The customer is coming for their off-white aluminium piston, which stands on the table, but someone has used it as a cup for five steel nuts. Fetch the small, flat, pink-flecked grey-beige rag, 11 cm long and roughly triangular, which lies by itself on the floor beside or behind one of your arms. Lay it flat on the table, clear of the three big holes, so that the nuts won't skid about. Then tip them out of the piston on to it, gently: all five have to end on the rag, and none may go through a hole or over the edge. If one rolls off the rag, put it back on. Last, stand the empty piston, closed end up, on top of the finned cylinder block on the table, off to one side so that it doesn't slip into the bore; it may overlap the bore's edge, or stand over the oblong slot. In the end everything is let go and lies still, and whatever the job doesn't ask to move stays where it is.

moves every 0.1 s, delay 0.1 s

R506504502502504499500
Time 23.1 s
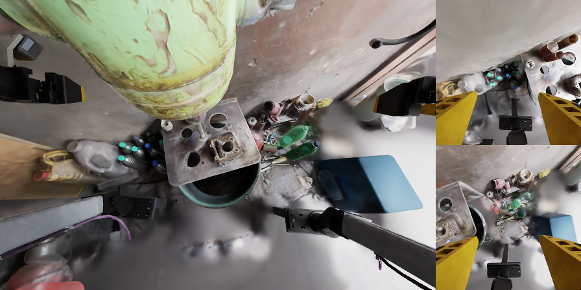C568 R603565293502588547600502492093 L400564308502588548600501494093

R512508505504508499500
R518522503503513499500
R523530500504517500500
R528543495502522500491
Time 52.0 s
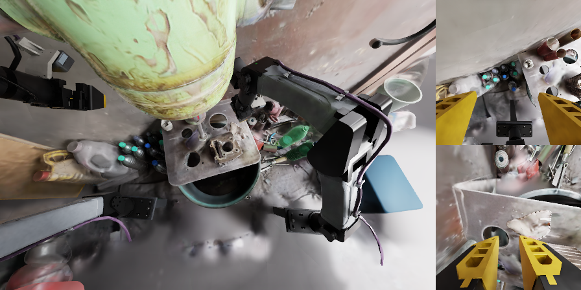C568 R522618329496597522550521416031 L406575311504589546599501490093

R504455471518453481509 L513516512505499501494
R503462472519454482513 L514518512504499500495
R500462476521454483509 L514519512504500500500
R497459476524454487513 L514518512504499500500
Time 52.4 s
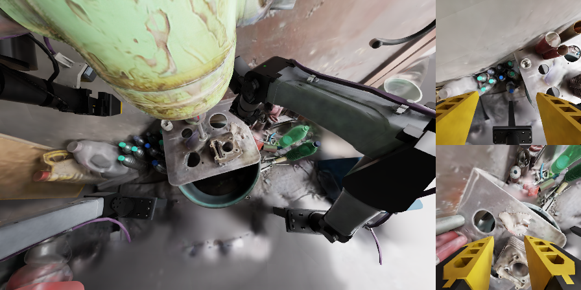C568 R523610318502594533584516449048 L412584313505589544599500487086

R493456476526454490509 L514519512504500500500
R490456472528454495513 L514519513504500500500
R486456470530453499509 L514520513504499500500
R484459466531453503513 L515521513503499500494
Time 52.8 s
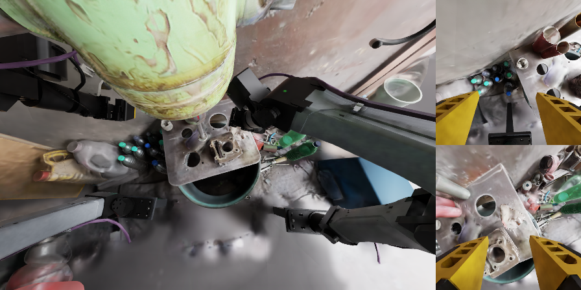C568 R523603307492586549599514493065 L417591314507589544599500484086

R482458464532452507509 L515522513503499500494
R479458460533452511513 L514524514502500500500
R477458456533452515509 L514525514
R477458453535453519500 L515525514502500500500
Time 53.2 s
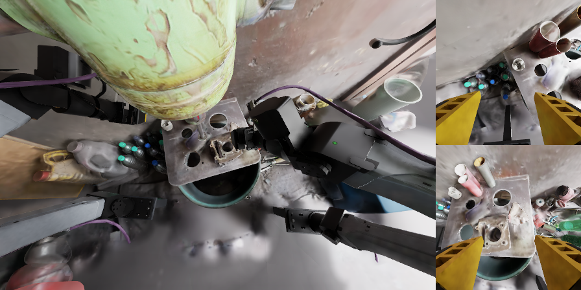C568 R522598293465572560592512538081 L422599316509590543598499482081

R477456452536454521500 L515525514
R475450454540459524500 L514525514502500500500
R472442455543464528500 L514525514
R469435458546472533500 L514526515503500500500
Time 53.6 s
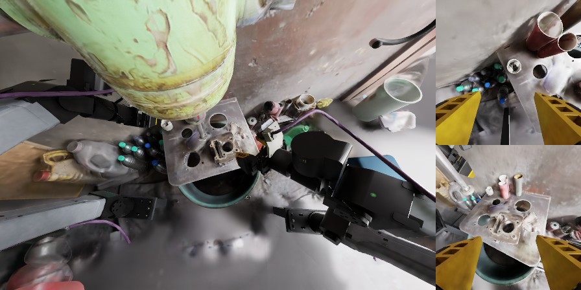C568 R520593280435547559570508571081 L427607318510590542598499479081

R468428460547480538500 L514526515
R463432458541486541500 L512526515502500500500
R462435455536490544500 L510527515
R460455458527492536500 L505526513501499500500
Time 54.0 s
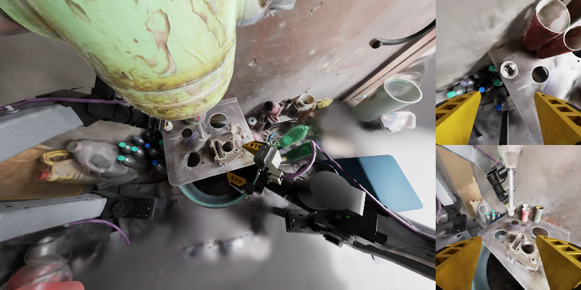C568 R506586268415510552552498585081 L431616321511590541597499477081

R460473458521492529500 L502525511501499501500
R466484462517492521500 L500520508500498501500
R474490470513493515500 L500517506
R486487482510495511500 L499512503500498501500
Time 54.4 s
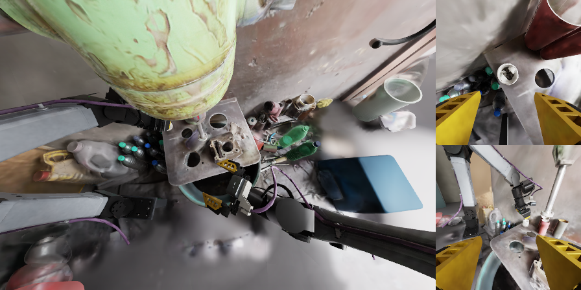C568 R491595257410500543543491590081 L432622322511591540597499477081

R489490487507495506500 L498509501499498501500
R494483490505496507500 L498506501
R497479491505497507500 L498505501
R498478491504497508500 L498505501
